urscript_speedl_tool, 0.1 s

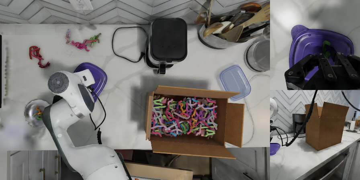R -234 950 45, 0 100 0, -94 0 33, 22. Camera 967, 3 100 3, 100 -3 0

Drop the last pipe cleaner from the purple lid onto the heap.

speedl(in_tool([0.000, 0.000, 0.000, 0.00, 0.00, 0.00]), a=5)
rq_move(255)
